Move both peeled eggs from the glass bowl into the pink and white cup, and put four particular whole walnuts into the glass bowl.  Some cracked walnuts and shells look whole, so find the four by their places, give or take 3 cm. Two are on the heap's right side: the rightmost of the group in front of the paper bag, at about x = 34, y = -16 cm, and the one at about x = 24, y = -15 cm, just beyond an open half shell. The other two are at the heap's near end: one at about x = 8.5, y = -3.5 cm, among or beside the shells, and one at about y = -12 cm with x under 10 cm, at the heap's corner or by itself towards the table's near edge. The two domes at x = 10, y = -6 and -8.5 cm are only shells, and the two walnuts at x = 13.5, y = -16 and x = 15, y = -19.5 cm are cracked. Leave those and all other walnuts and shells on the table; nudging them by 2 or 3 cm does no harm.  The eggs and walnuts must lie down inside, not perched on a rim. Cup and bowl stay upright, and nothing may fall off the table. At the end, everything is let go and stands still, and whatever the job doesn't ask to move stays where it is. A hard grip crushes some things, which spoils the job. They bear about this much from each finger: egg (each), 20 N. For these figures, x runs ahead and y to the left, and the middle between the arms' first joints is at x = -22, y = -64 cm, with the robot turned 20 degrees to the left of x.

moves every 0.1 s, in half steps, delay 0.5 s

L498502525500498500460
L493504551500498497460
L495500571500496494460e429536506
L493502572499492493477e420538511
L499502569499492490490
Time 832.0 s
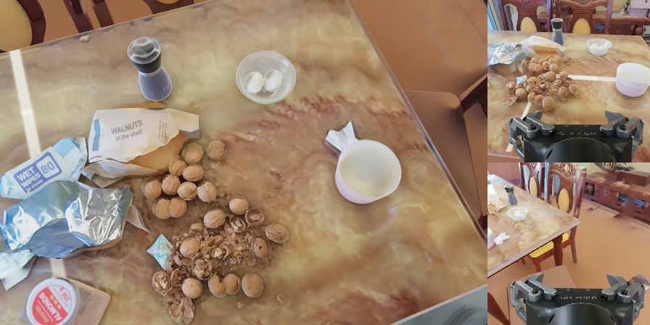C569 R694618373430561537545498589103e782582262 L538654243463555575590501543102e633608130

L498500565500490487500
L497504561497488487500e349468488
L498506559497488487500
L498506562498486486500
L494506566497484484500e384524555
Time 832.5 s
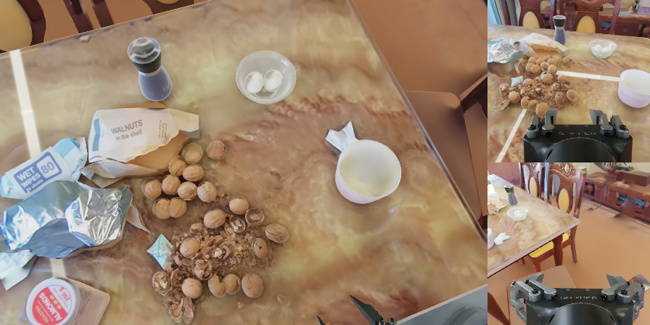C569 R694618373430561537545498589102e782582262 L536655256462558572587496549054e619615132

L492506570497484484500e390536574
L490504574498482483500
L491506582499480480500
L489506589497478479500e427558629
L487506601498474476500e422548652
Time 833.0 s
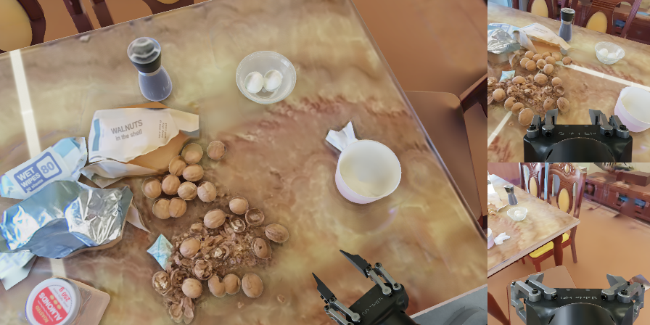C569 R694618373430561537545498589102e782582262 L535656272461564566578485560053e589616136

L482508611496470474500
L487510620495470470500
L487512620495470470500e461512672
L481512619495468470500e445476651
L479516613495468470500
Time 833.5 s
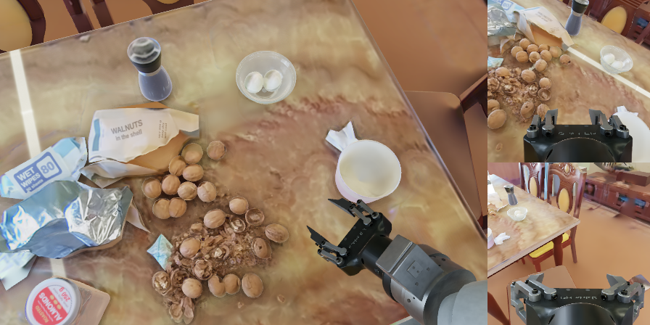C569 R694618373430561537545498589102e782582262 L532657292462573557562474574053e569630164

L480518620494466468500
L478520625492464467500e458428642
L477522620492466470500e484436641
L478526612492466470500
L480534602493474477500
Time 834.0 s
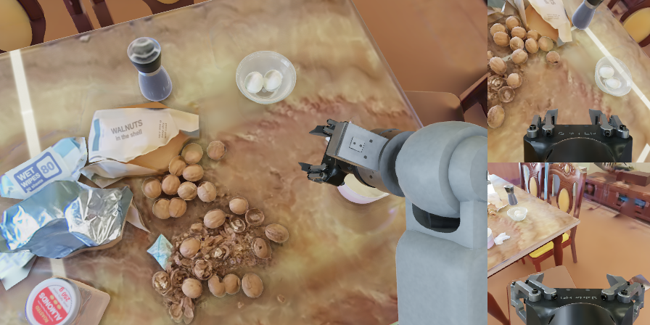C569 R694618373430561537545498589102e782582262 L530659322469584545531464588053e558634205

L479538598496482483500
L481546567495490491500e506446569
L484548543496494495500e498454544
L483532514
L493514501
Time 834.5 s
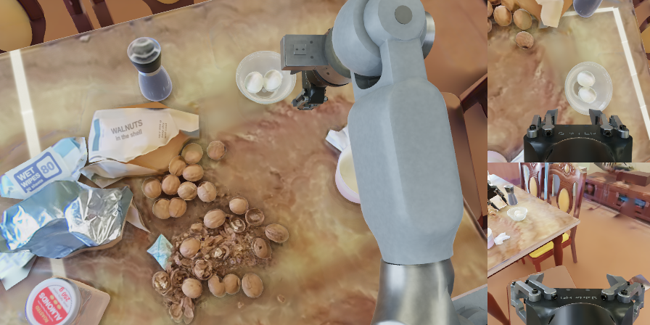C569 R694618373430561537545498589102e782582262 L526662356483592535492463593053e553619240

hold
hold
hold
L490514498502500490500
L476528494504500480500
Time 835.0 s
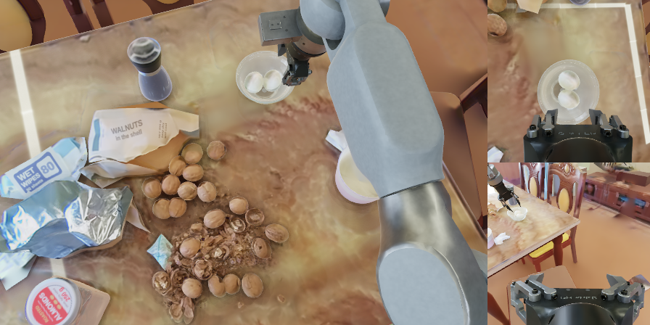C569 R694618373430561537545498589102e782582262 L523670367485593532486466593053e555610254

L472548498501498486500
L478560506
L500556513e511484525
L501548510e508482522
L490532504
L497524503
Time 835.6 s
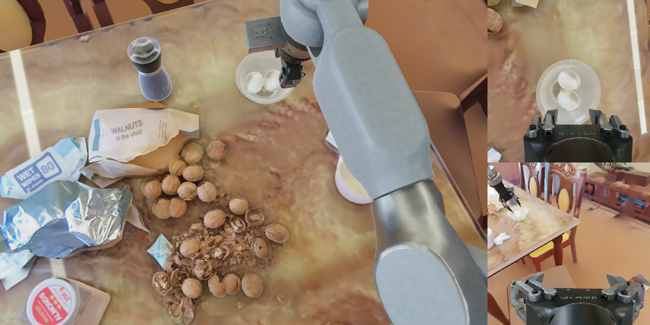C569 R694618373430561537545498589102e782582262 L521673367493593535484464592053e555609254

L498512501498500501494
L497506500498500501494
L500502500500500500488
L500500500500500500489
L500500500500500500492
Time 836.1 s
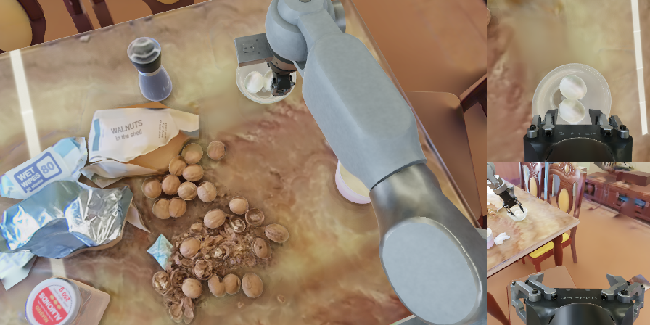C569 R694618373430561537545498589102e782582262 L519685370494594534483465592053e557606259

L499502498500500500495
L499500498500500500495
L500474500500500500495
L499446498500500500506
L511406488500502503500
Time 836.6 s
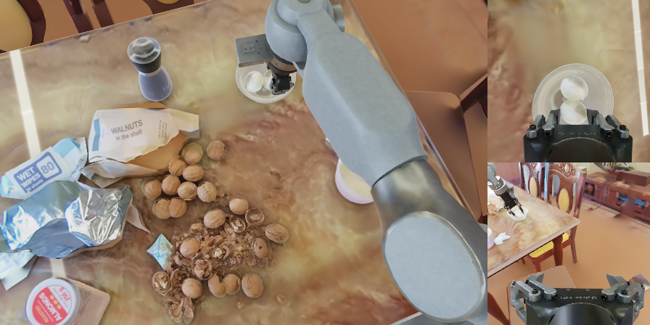C569 R694618373430561537545498589102e782582262 L519685370493594534484465592043e557606259

L524382476498504504500
L548398458494510511500
L564424442489514515500
L572458433486516517500e458494449
L569470433487516516500e433448444
L571482417483518520500
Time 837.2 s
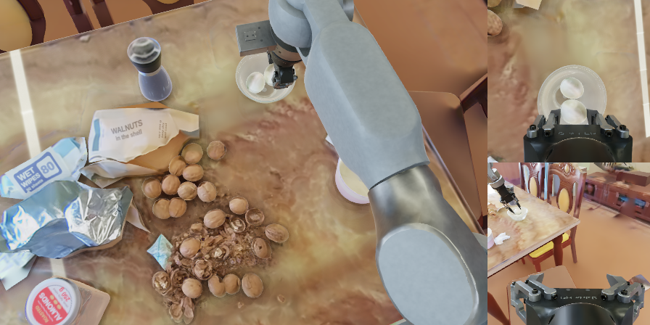C569 R694618373430561537545498589102e782582262 L520674367493595531484468593043e554605256

L576486405481520524500
L594494395478522524500
L596498385477522525500
L587506390480520523500
L577516396484518519500
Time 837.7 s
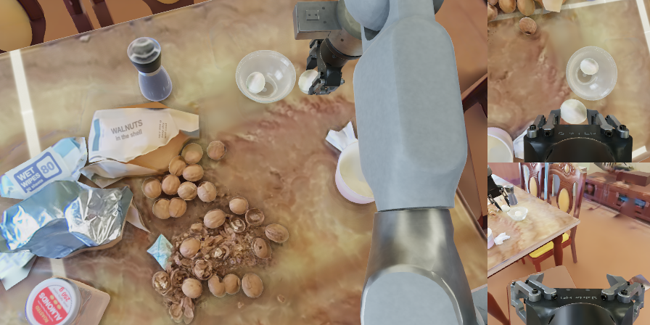C569 R694618373430561537545498589102e782582262 L535660350485596521496478597043e543601244

L551528424491512511500
L532536448495506504500
L510524475
L504512489
hold
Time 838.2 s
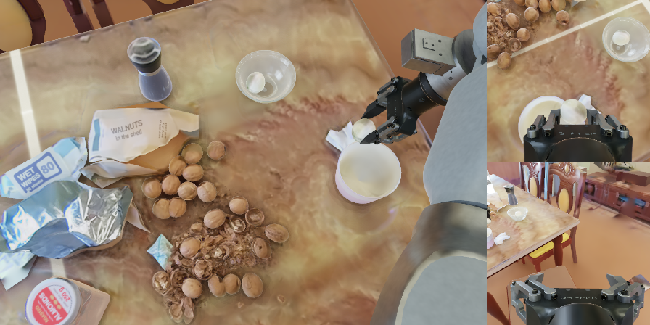C569 R694618373430561537545498589102e782582262 L557661324468595508513496599043e533577240

hold
hold
L487524498
L475546495
L465566490
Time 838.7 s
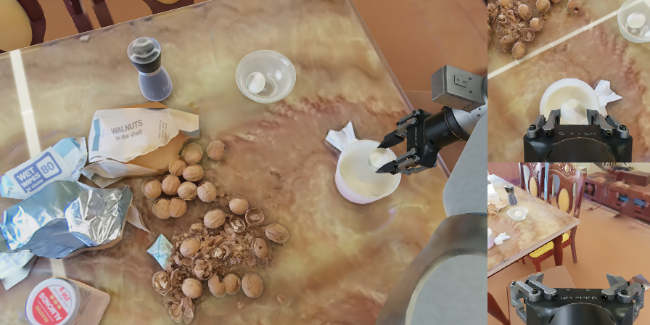C569 R694618373430561537545498589102e782582262 L562666315466594506517500599043e533575239

L464572494
L469568495
L473558497
L482540500
L486530499
L493514501500500500514
L497506500500500500512
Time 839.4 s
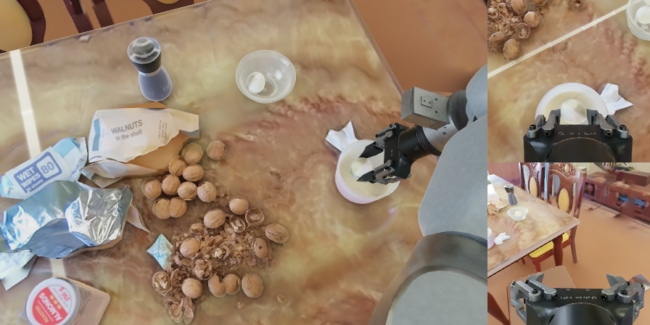C569 R694618373430561537545498589102e782582262 L557679315466594507518499598043e532581237

L500502497498500501509
hold
hold
hold
hold
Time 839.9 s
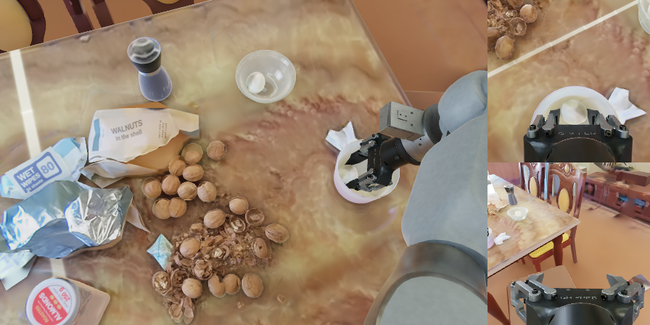C569 R694618373430561537545498589102e782582262 L553686315466594507517499599048e533585236

L500476500
L500450500
L495412515
L488392523
L463404567505506506500
L440428596506510513500
L428464615506512519500
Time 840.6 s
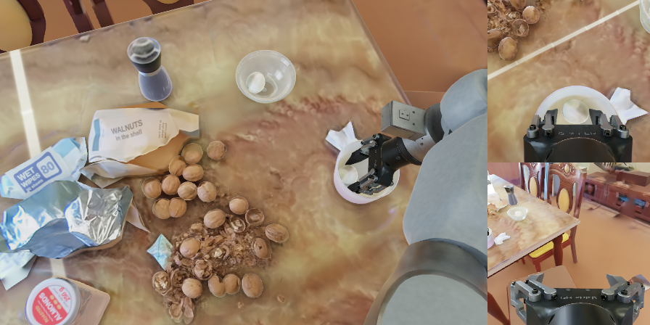C569 R694618373430561537545498589102e782582262 L553684315465594506517500599054e533584237

L423486622507512520500
L420510619504510520500
L416518617504508520500
L420528601503506516500
L423532582503506513500
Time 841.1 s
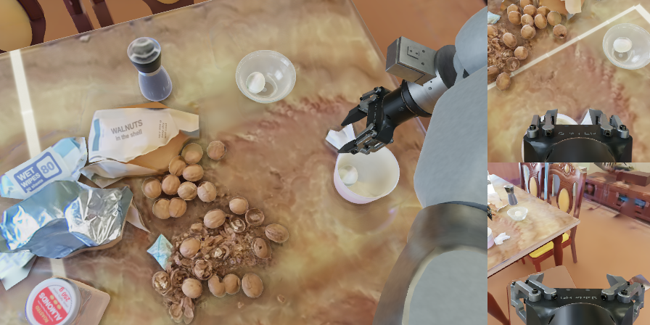C569 R694618373430561537545498589102e782582262 L545664329460591510523499597054e534575242

L436534555502502509500
L452536533
L472522514
L487508500
hold
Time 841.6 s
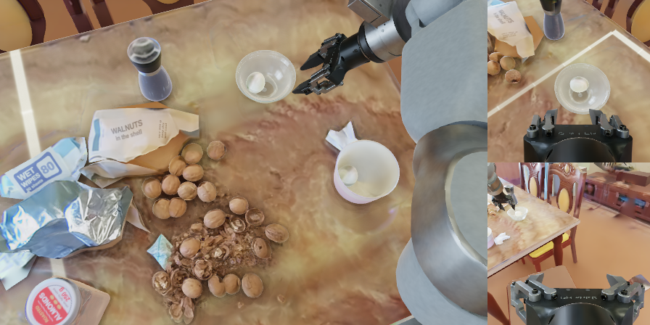C569 R694618373430561537545498589102e782582262 L526667361447582521535499594054e545578258

hold
hold
L487518506
L472536514
L462550511
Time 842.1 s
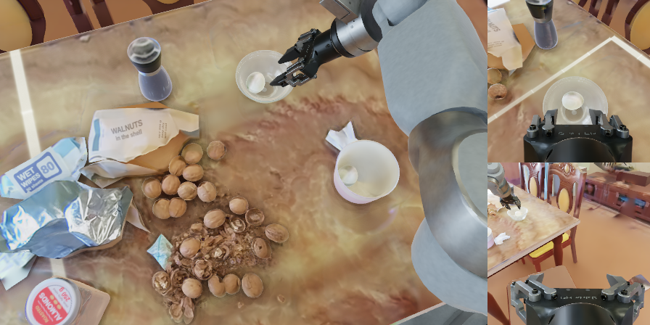C569 R694618373430561537545498589102e782582262 L520671365446581520534500594054e550582263

L460550508
L463542506
L470536505
L477526504
L484520500e515524505
L489508499500498500494e508518501
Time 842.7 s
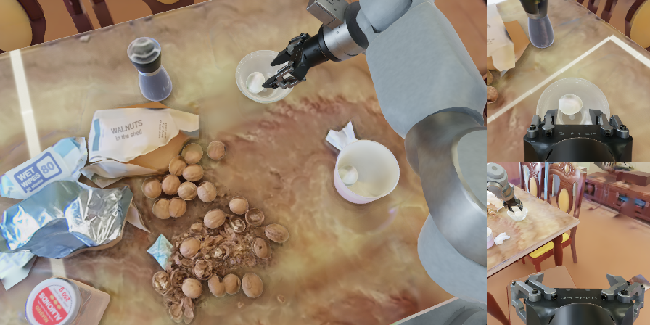C569 R694618373430561537545498589102e782582262 L516678368446582521535499594054e553585265

L499506498500498497494
L503502500500500500488
L503502500500500500489
L503502500500500500492
L502502499500500500495
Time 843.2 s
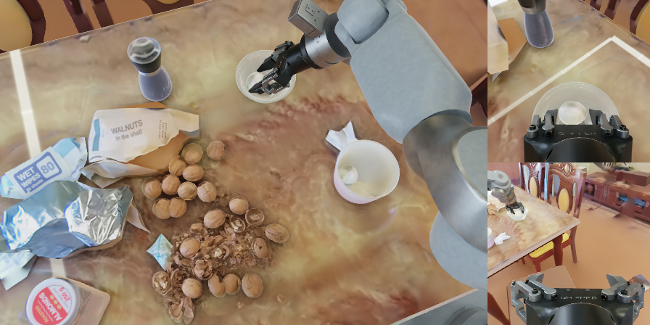C569 R694618373430561537545498589102e782582262 L510685369445581520535500594053e558590268

L502502499500500500495
L502476499500500500495
L499450498500500500506
L509410492500500497500
L523386480500498494500
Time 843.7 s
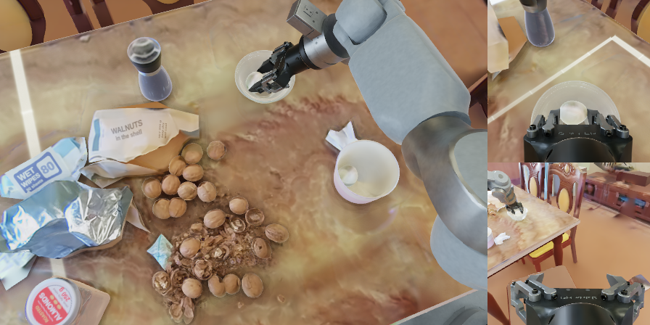C569 R694618373430561537545498589102e782582262 L510685369445581520534499594044e558591268

L556398452504494480500e426466429
L585420427505490466500e424484412
L600454408506488458500
L606470406506488458500
L608486399504486459500
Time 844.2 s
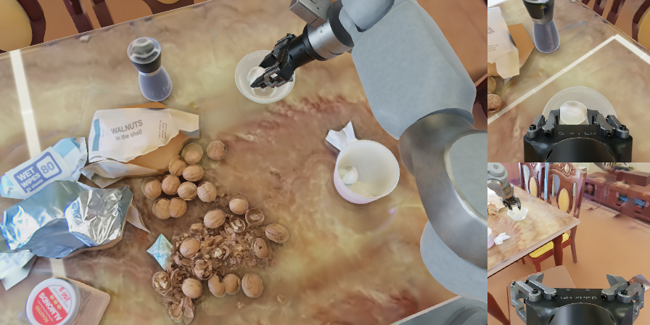C569 R694618373430561537545498589102e782582262 L511674366446582518533500595044e552586263

L605492396504486459500
L605496396504486459500e474550396
L600498395504486459500e484560392
L597510408504490465500
L583514418503492473500
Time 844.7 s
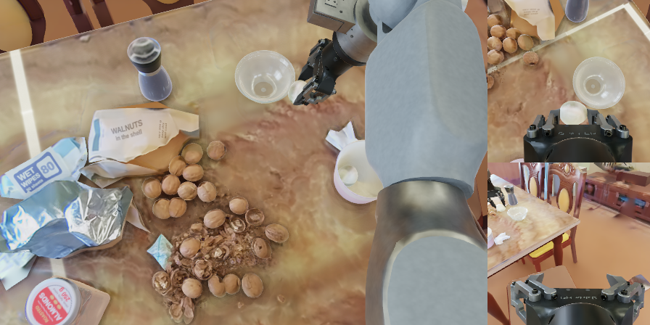C569 R694618373430561537545498589102e782582262 L533660341476596515516488598044e535585239

L565524447504496486500
L542532466e511538467
L524520485e511530488
L510506494
L501494504
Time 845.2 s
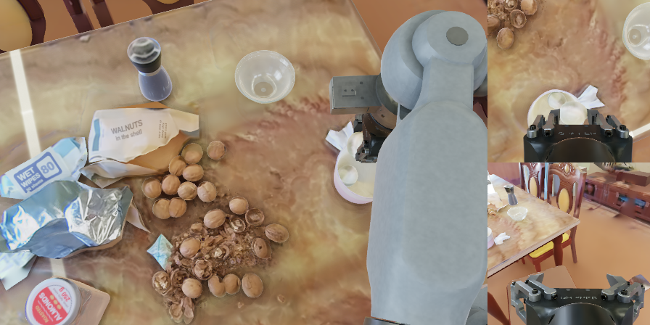C569 R694618373430561537545498589102e782582262 L555662319504599516500484599044e530593218

L500496503
L500496503
L500496503
hold
hold
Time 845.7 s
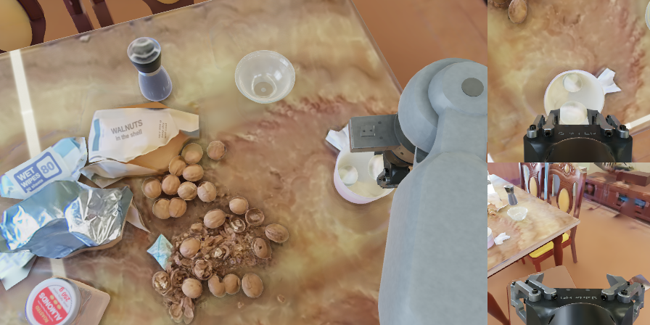C569 R694618373430561537545498589102e782582262 L562667312508598518498483598044e531599210

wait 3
L502530506
L506562510
L511582506
L508580506e523548509
L504560507e522544507
L505544503
L500520503499500498514
L499510498499500498512
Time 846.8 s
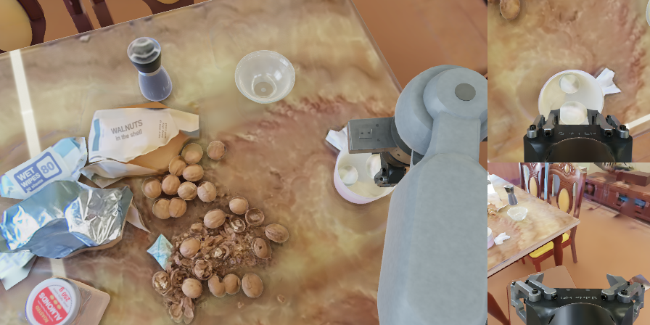C569 R694618373430561537545498589102e782582262 L563673314507598519499481598044e532602212

L500504497499500498509
L500504497
L499504498
hold
hold
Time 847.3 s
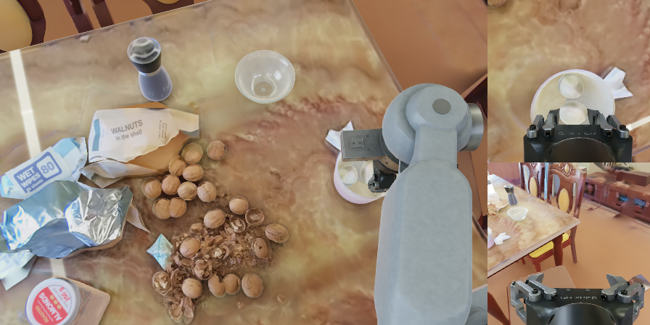C569 R694618373430561537545498589102e782582262 L564684316508598518499482598050e536608213

hold
hold
hold
hold
L502476499
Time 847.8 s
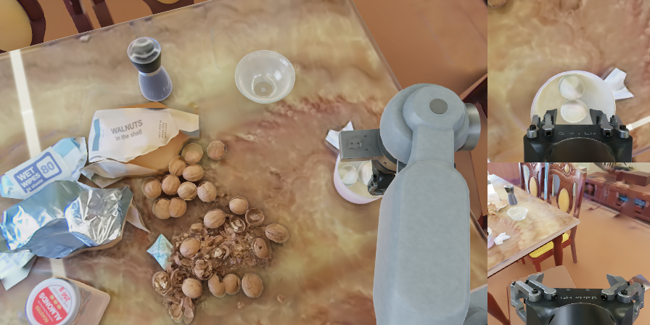C569 R694618373430561537545498589102e782582262 L564684316508598517499483598055e535608213

L502450499
L486410493
L473390484
L440404452501508510495e476456457
L416430424497516515495e472438434
L402466405492518518494
L398484403493518519500
L400504399492520518500
L397508399493520519500
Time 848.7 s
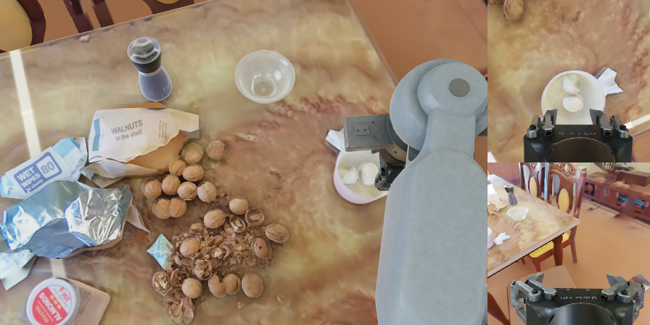C569 R694618373430561537545498589102e782582262 L561668312508598517500483599055e533602210

L400514399492520518500
L401516398492520518500
L410524411493516514500
L421530420494512511500
L443538446495504507500
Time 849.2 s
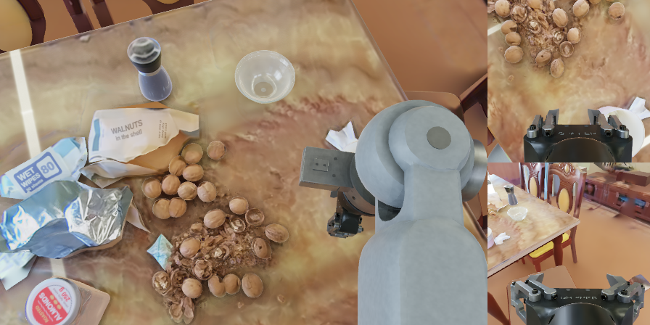C569 R694618373430561537545498589102e782582262 L533662286494599510521491597049e529589188

L461540465
L484526485
L491508489
hold
hold
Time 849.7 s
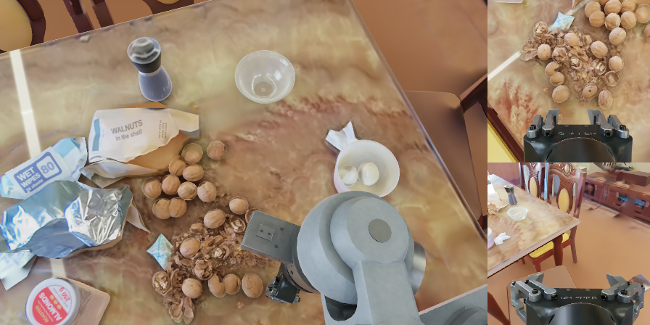C569 R694618373430561537545498589102e782582262 L514667267484598507534499594049e532582173

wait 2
L489522499
L483544502
L486560499
L487562500
L492554499
L494546500
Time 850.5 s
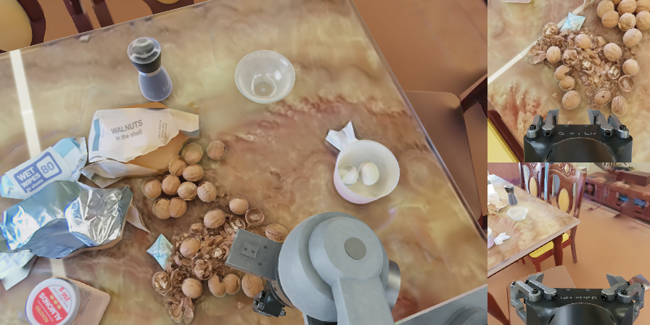C569 R694618373430561537545498589102e782582262 L510672265483598506534500594049e532582171

L496532501
L497524500
L498512501500500500466
L501506502500500500466
L501502502500500500475
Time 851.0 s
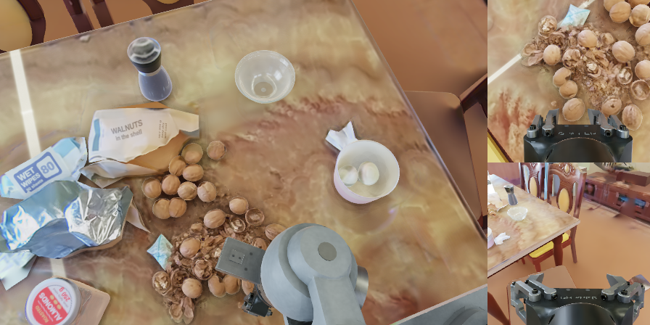C569 R694618373430561537545498589102e782582262 L507685265483598506534500594049e532586173

L501502502500500500479
L501502502500502500479
L501502502500502500479
hold
hold
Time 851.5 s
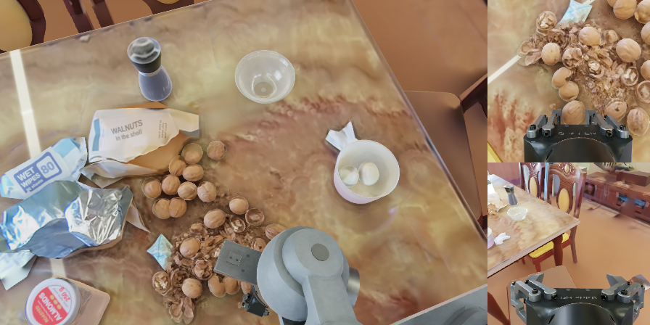C569 R694618373430561537545498589102e782582262 L506689265483598506534500594037e532587174

L503474500
L501446502
L497404527
L499382551505500503490
L507398603512502505490
L513426631515504508490
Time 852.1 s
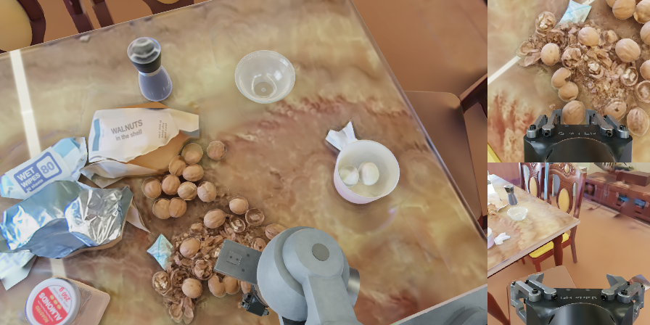C569 R694618373430561537545498589102e782582262 L507688265483598506534500594037e532587175

L519460650517506507490
L512476648518504508490
L512490648518502508490
L513492650517502507490
L513494650517502507490
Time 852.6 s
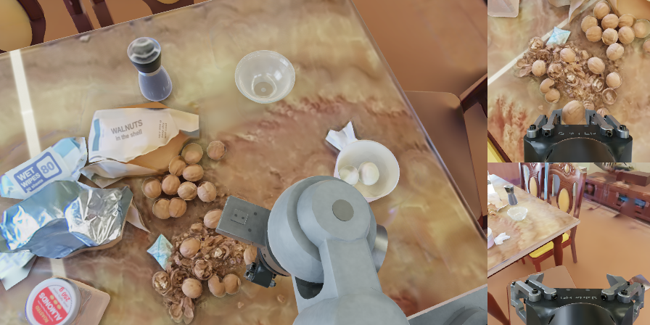C569 R694618373430561537545498589102e782582262 L508668278481598510535497594037e530586181

L510494650515502508490
L509498648515502508490
L509500648517502507490
L500508632512500505490
L497514622510500505490
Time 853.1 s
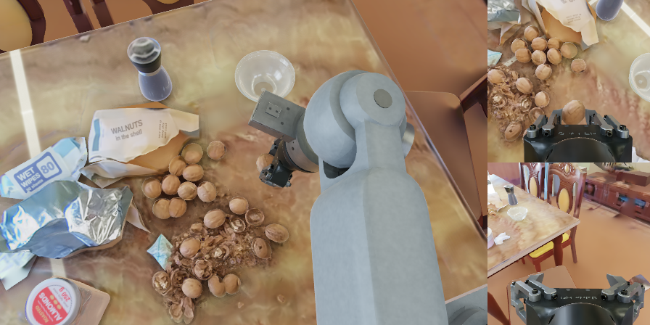C569 R694618373430561537545498589102e782582262 L514664316476594525539486591037e529594206

L489520589
L483526557
L478516524
L485502507
L490494501
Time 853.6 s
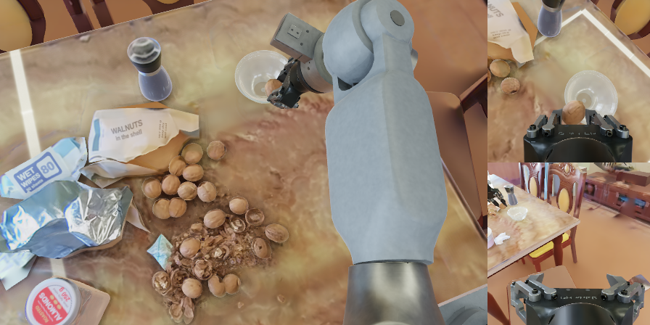C569 R694618373430561537545498589102e782582262 L518665357471588539544476587037e536598234

L494492502
L496494501
L496494501
L497494500
L497496500
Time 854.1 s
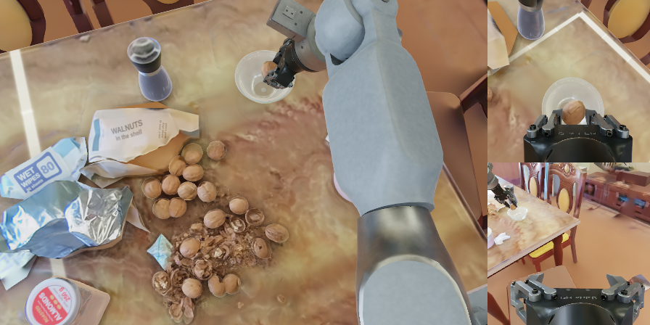C569 R694618373430561537545498589102e782582262 L517669364471588539543476587037e541598244

hold
hold
hold
hold
hold
hold
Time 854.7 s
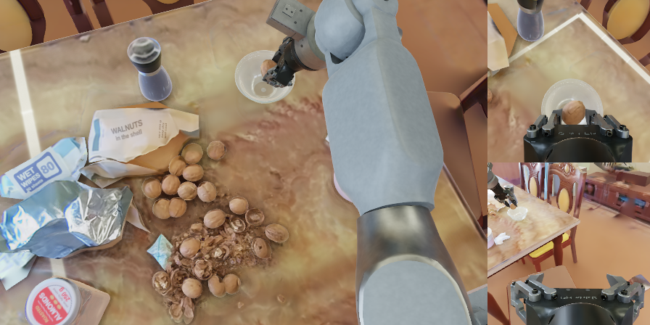C569 R694618373430561537545498589102e782582262 L516669364470587539543476587037e541598244

L489526512
L478554524
L477570522
L476574518
L481558514
L485544507
L491524502498498501514
L497512497498500501512
L504506499499500498510
L506504500
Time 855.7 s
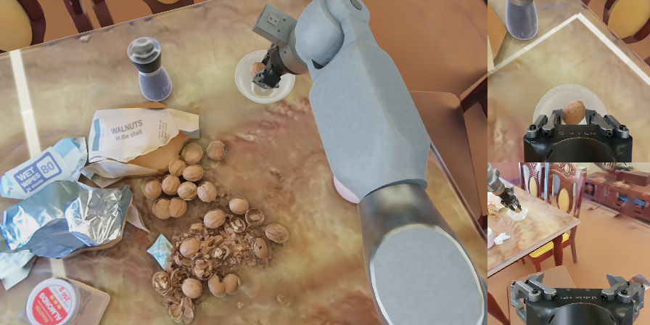C569 R694618373430561537545498589102e782582262 L512680370471587540544475586037e546599251

L504504502
L504502502
hold
hold
hold
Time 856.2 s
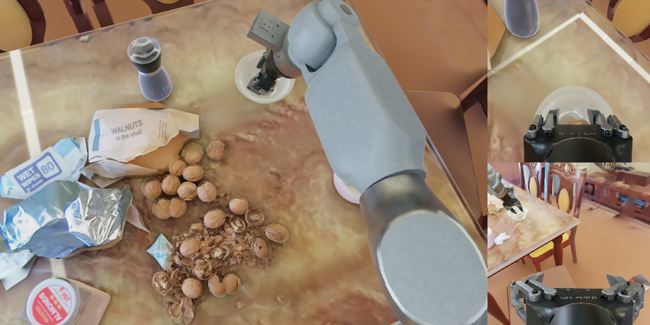C569 R694618373430561537545498589102e782582262 L510684371470587539543476587048e548600253

L502474499
L502448499
L490412477501504502494
L484396448501506502494
L473418404501514504500
L479442384501526507500
L478480361498532507500
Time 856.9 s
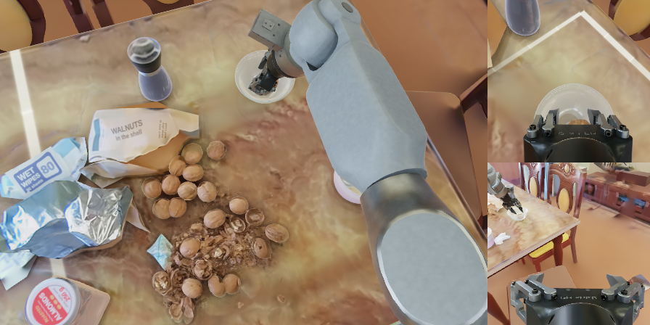C569 R694618373430561537545498589102e782582262 L511682370470588538543477587048e547599251

L479494360500534506500
L479504360498534507500
L478506358498532507500
L481508368498530507500
L479508375497528505500
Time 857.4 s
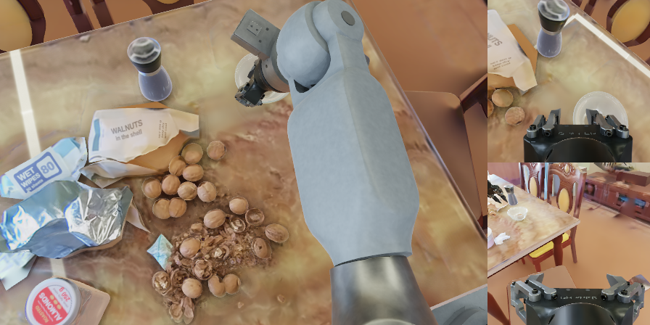C569 R694618373430561537545498589102e782582262 L503664349472587541553478582043e533593228

L480508379497526505500e503408402
L472502376498526507500
L471508369497526505500
L472508366497528505500
L469508366497528505500
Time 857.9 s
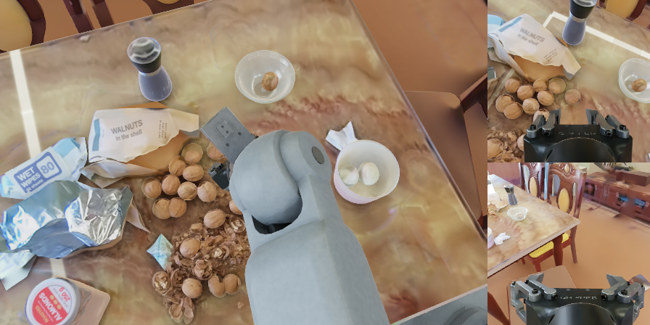C569 R694618373430561537545498589102e782582262 L496664314479586547575483564043e528585191

L467510364497526505500
L465514374498518504500
L463520381500512503500
L472532421498506501500
L477544451
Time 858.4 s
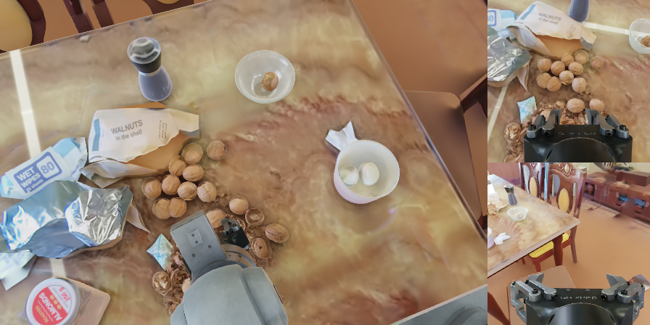C569 R694618373430561537545498589102e782582262 L489666283487586550590489542043e532570168

L493528485
L498512491
hold
hold
hold
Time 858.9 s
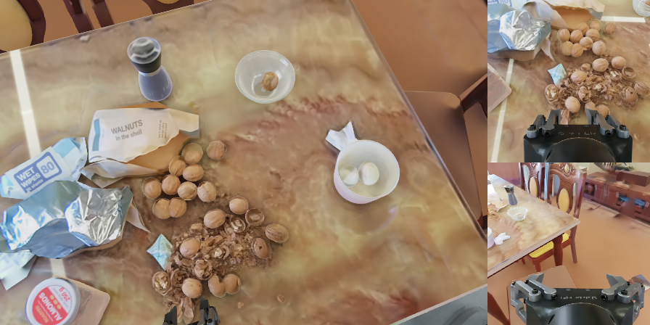C569 R694618373430561537545498589102e782582262 L482672256491586551595492530043e539568155

L503520513
L505540527
L505552533
L498554528
L494548521
L493542517
L492528509
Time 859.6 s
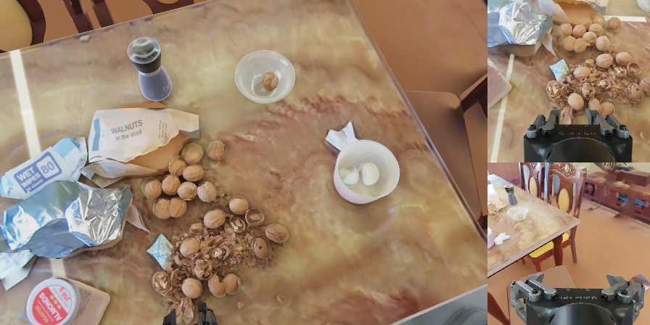C569 R694618373430561537545498589102e782582262 L481675257491586551595492530043e538568158

L495520507
L496510501500500500472
L500506500500500500472
L499504498500500500480
L500504497500500500484
